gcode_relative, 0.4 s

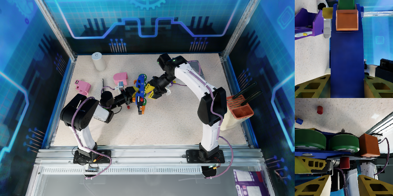R 280 -4 207, -29 68 -67, -93 -37 2, 30. L 335 61 150, 51 -86 -1, 0 -1 100, 33. Camera -164 -8 951, 49 1 -87, 0 -100 -2

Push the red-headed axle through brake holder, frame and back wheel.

T1 G91 G1 X0.3 Y-0.5 Z1.3 A0.1 B-0.7 C-0.3 S31.1
T2 G91 G1 X1.1 Y0.3 Z0.6 A-0.1 B-0.1 C-0.1 S19.0
